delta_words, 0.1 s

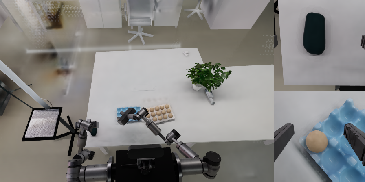R -152 1276 578, -52 76 40, 61 1 79, 55. L -382 1250 462, -2 96 28, 100 1 5, 92. Camera 1393, 0 83 55, 100 0 0

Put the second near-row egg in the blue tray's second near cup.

R right 1 down 4 near 1 tipaway 0 close 1 L right 2 away 1 tipaway 0
